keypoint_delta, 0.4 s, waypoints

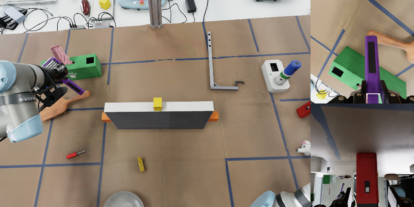R 615 737 307, -92 38 -14, 16 0 -99, 57. L -388 628 389, -2 87 49, -78 29 -55, 24. Camera 813, -5 91 41, 100 6 0

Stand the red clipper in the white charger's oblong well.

R500498500500501504501501495 L560505595494428590465453547
